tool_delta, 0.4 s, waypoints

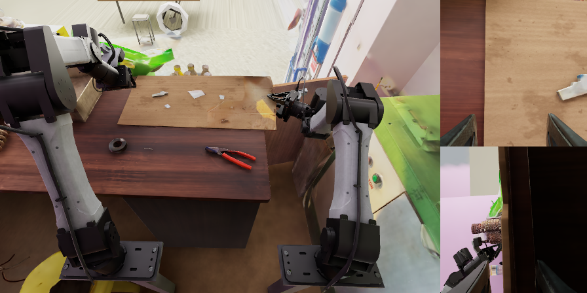R 187 541 650, -85 1 52, -1 100 -4, 35. L -336 467 645, 12 80 58, 99 -13 -3, 53. Camera 543, -1 79 62, 100 1 0

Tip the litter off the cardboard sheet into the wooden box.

R500500500500500500499 L462486385508518500519
